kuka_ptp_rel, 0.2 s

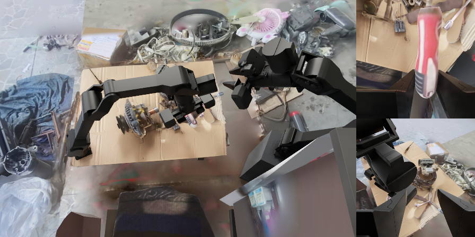R joints 1 62 83 -59 1 2, 130 -136 335, 35 70 -62, 89 -46 -1, 42. L joints -12 119 113 -76 8 -103, 79 -24 142, -10 -16 -98, 44 -89 10, 24. Camera -282 12 990, 39 1 -92, 1 -100 -1

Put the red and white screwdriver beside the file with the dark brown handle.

R: PTP_REL {A1 0.34, A2 0.04, A3 -0.06, A4 0.04, A5 0.35, A6 0.21}
R: GRIP(41.8)
L: PTP_REL {A1 -1.65, A2 -6.89, A3 -4.12, A4 -3.82, A5 -0.15, A6 -0.04}
L: GRIP(0.0)
